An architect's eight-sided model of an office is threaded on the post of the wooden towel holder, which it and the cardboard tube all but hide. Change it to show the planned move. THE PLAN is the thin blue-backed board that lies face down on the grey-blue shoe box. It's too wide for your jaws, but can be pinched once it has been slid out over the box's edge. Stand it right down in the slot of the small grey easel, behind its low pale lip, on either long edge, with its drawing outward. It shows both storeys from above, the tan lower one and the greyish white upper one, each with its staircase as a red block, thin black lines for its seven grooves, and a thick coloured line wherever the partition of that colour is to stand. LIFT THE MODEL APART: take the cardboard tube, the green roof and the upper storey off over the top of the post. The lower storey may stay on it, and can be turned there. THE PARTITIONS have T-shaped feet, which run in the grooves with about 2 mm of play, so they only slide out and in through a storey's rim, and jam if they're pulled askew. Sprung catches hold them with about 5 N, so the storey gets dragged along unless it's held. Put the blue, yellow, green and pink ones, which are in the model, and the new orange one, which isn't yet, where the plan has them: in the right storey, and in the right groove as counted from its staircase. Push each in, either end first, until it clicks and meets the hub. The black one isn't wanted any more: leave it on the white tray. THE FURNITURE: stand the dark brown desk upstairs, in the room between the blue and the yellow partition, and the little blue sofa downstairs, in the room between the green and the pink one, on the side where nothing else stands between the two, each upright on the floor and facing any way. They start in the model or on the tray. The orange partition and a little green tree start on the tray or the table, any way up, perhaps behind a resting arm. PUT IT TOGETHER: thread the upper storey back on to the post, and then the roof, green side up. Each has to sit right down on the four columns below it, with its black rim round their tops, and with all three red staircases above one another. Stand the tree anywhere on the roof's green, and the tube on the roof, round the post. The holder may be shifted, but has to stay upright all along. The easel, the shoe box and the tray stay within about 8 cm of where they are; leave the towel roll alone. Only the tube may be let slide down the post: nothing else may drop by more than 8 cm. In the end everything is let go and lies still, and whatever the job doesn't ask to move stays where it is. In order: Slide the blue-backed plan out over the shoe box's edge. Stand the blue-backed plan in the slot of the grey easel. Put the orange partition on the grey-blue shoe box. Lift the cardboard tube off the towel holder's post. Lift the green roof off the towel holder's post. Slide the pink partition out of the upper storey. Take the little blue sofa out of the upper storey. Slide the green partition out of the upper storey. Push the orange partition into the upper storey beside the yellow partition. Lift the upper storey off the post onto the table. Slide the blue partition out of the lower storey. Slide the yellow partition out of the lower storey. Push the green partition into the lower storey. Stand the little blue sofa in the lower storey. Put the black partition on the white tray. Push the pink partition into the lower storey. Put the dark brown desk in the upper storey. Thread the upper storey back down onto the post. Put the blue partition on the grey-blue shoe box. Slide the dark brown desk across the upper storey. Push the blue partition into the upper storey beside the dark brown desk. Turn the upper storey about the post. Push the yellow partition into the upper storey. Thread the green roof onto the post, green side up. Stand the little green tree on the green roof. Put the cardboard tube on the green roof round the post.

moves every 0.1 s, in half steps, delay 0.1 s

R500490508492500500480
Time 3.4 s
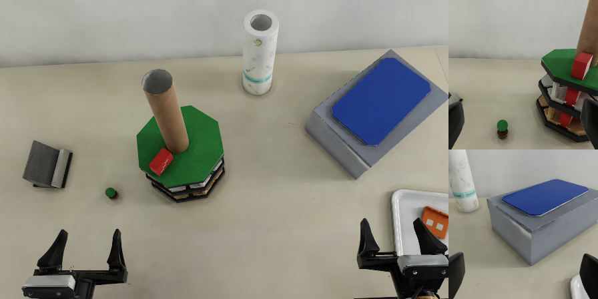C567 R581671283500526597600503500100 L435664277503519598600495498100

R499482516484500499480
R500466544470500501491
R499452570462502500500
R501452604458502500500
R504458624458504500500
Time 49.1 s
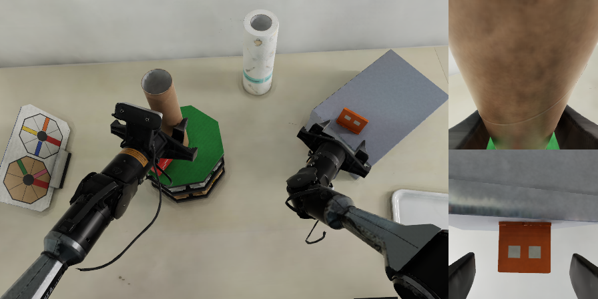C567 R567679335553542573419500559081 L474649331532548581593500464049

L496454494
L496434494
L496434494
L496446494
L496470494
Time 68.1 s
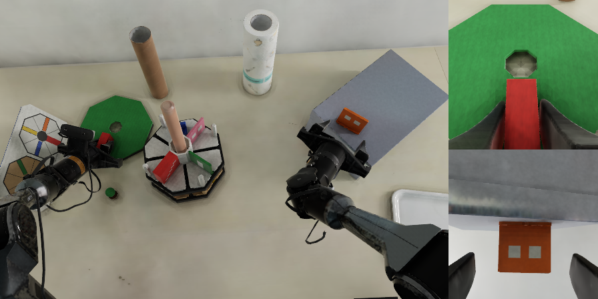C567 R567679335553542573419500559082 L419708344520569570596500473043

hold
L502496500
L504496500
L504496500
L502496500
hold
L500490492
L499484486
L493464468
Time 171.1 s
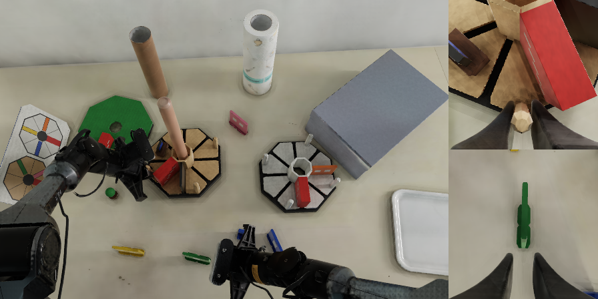C567 R494699268440579515523499597017 L452703322537592516541499409012

R496494502
hold
hold
hold
hold
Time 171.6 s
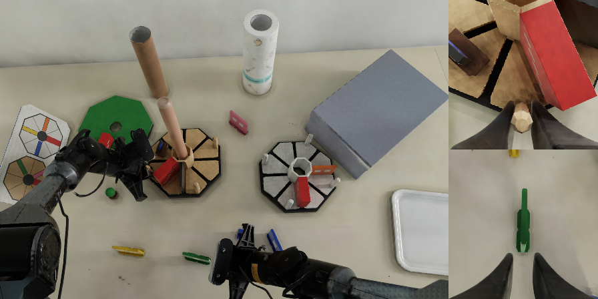C567 R494698268439578515523499597017 L452703322537592516541499409012

hold
R500500502502500500500
R500500502506502500500
R500500502508502500500
R504500502510504496500
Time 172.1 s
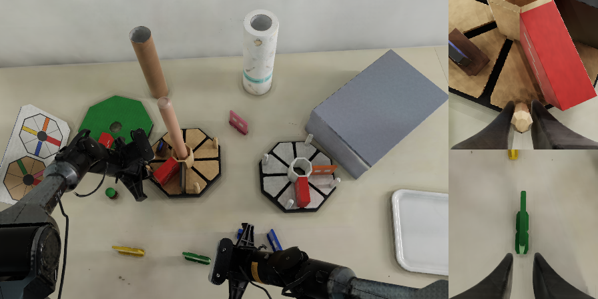C567 R493698269439577517524497597017 L452703322537592516541499409012

R506502498510504494500
R506504496508502490500
R506502496507502488500
R504502498503502488500
R504506500501504488500
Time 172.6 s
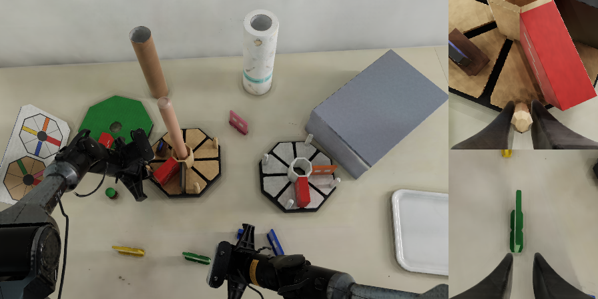C567 R494697269443579523526491596017 L452703322537592516541499409012

R504504500496500490500
R504506498494500490500
R504508496488496491500
R502510494484494491500
R500510492482494493500
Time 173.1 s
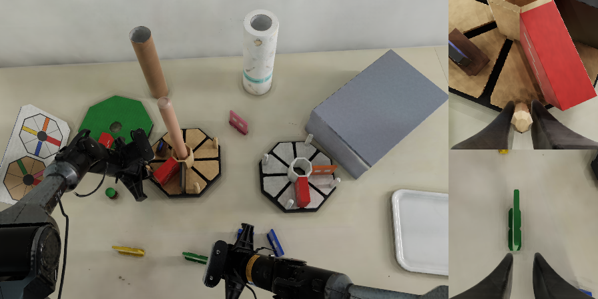C567 R494697269446582521527493596017 L452703322537592516541499409012

R498510494484494495500
R498514492488496495500
R502514494494496496500
R504514496496498496500
R504514496
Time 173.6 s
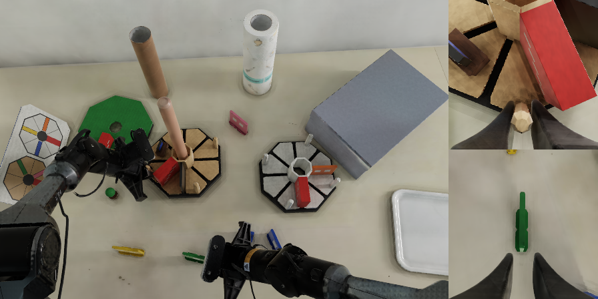C567 R493696269446583515524499597017 L452703322537592516541499409012

R504514496496500496500
R504512496
R502508498
R502504500
hold
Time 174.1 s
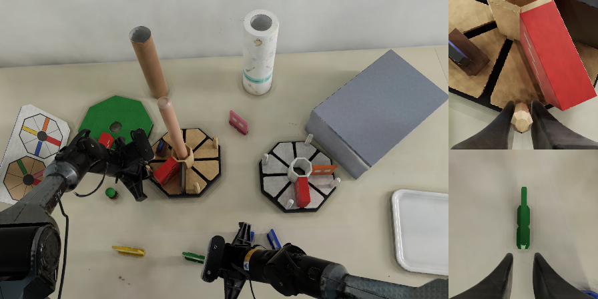C567 R494698268447584513524500597017 L452703322537592516541499409012

hold
hold
R498504500
R496510500
R492516502502498504500
